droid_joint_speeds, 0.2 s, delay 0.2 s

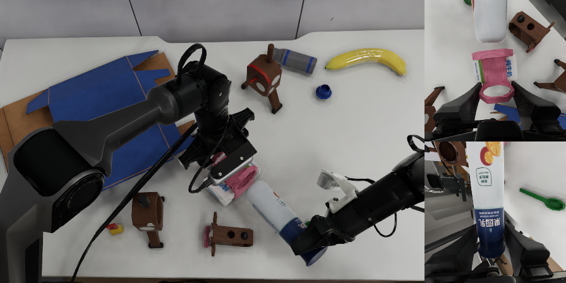R joints -2 102 -25 54 65 -70, 108 -145 108, -39 75 -54, 17 -51 -84, 49. L joints -42 123 -92 -8 66 102, 281 2 94, -15 -9 -98, -63 78 2, 60. Camera -11 -21 851, 40 5 -92, 1 -100 -5

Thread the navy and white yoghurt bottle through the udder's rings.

[0.00, 0.02, -0.01, 0.00, 0.00, -0.01, 0.93, 0.02, 0.00, 0.00, -0.03, 0.03, 0.03, 0.81]
